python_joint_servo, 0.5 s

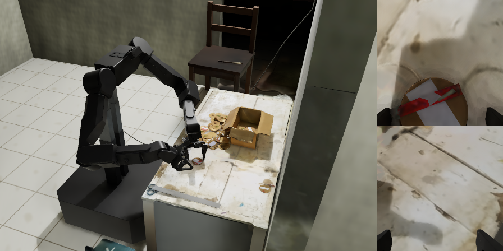R joints -22 49 20 -93 -56 22 50, 480 -289 141, 60 47 -65, 61 -79 0, 67. L joints 50 -8 -80 75 52 8 -52, 459 -107 14, 28 -43 -86, -84 -54 -1, 78. Camera 899 -1472 1210, -27 78 -56, 94 33 0
right.servo_j([-0.378, 0.847, 0.348, -1.632, -0.969, 0.386, 0.869])
right.gripper.move(0.067)
left.servo_j([0.875, -0.146, -1.396, 1.307, 0.906, 0.146, -0.904])
left.gripper.move(0.078)

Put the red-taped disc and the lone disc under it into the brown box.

right.gripper.move(0.068)
left.servo_j([0.874, -0.150, -1.396, 1.309, 0.907, 0.144, -0.905])
left.gripper.move(0.061)
